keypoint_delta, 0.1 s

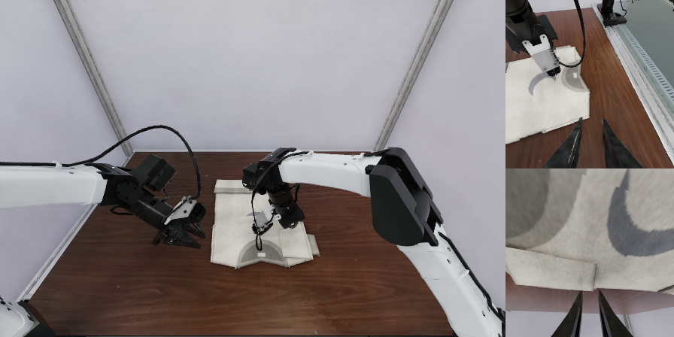R 118 536 395, 32 94 11, -34 1 94, 21. L -129 458 287, 74 65 -18, -23 -1 -97, 26. Camera 575, 0 63 77, 100 0 0

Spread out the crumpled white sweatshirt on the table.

R500515504501498501505499492 L500499501500502505497502496
